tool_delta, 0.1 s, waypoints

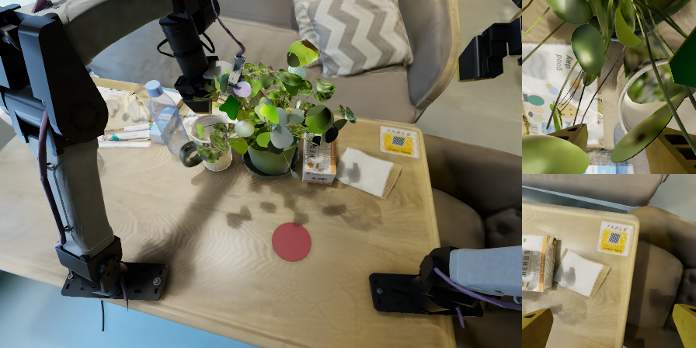R 371 246 342, 2 89 46, 100 0 -4, 94. L -122 398 455, 16 99 -3, -20 0 -98, 42. Camera 555, -1 84 54, 100 1 0

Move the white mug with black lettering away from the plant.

L502505500497501502499
